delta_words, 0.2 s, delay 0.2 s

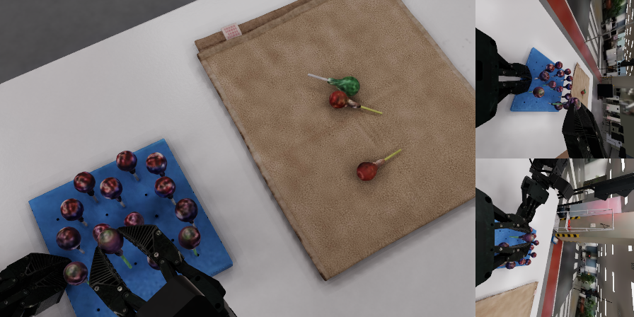R -129 603 171, -63 39 67, 72 -5 70, 25. L -215 718 176, 52 62 59, 74 3 -68, 0. Camera 745, 0 91 41, 100 0 0

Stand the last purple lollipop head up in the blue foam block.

R left 10 down 43 near 7 tipnear 1 tipright 1 close 25 L left 2 down 17 near 10 tipnear 2 ccw 1
